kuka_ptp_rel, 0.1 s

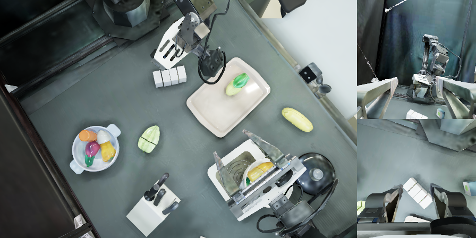R joints 7 -9 35 -13 79 -8, 19 -247 116, 26 -24 -94, -92 -36 -17, 49. L joints 8 -5 56 3 -66 -11, 49 38 270, 7 -97 25, -99 -4 15, 60. Camera 161 26 758, -12 -17 -98, -82 57 0

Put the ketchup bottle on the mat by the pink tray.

R: PTP_REL {A1 -3.16, A2 0.21, A3 -0.58, A4 -0.01, A5 -0.55, A6 -2.11}
R: GRIP(49.5)
